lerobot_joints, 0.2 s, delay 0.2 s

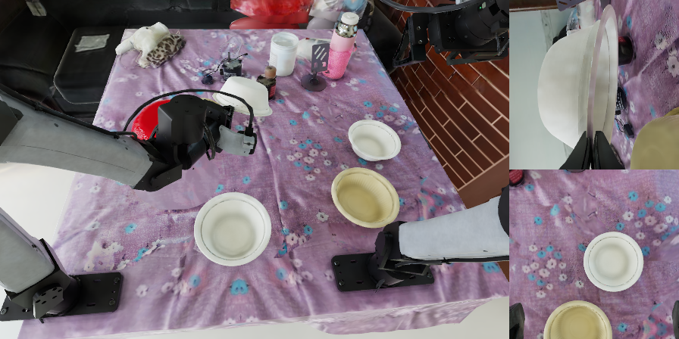R joints -12 77 99 -83 -7 -12, 277 -350 308, 49 2 -87, 2 -100 -1, 98. L joints -50 100 40 44 -19 88, 342 -12 136, 84 -49 -24, -18 17 -97, 4. Camera -101 -13 561, 55 -8 -83, -8 -100 5
{"right_j1.pos": -12.5, "right_j2.pos": 77.0, "right_j3.pos": 98.6, "right_j4.pos": -83.3, "right_j5.pos": -6.9, "right_j6.pos": -11.7, "right_grip.pos": 100, "left_j1.pos": -50.1, "left_j2.pos": 99.5, "left_j3.pos": 40.4, "left_j4.pos": 44.3, "left_j5.pos": -19.3, "left_j6.pos": 88.1, "left_grip.pos": 4}

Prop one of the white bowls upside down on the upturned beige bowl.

{"right_j1.pos": -12.5, "right_j2.pos": 77.0, "right_j3.pos": 98.6, "right_j4.pos": -83.3, "right_j5.pos": -6.9, "right_j6.pos": -11.7, "right_grip.pos": 100, "left_j1.pos": -50.5, "left_j2.pos": 107.5, "left_j3.pos": 35.5, "left_j4.pos": 57.4, "left_j5.pos": -24.0, "left_j6.pos": 104.5, "left_grip.pos": 0}
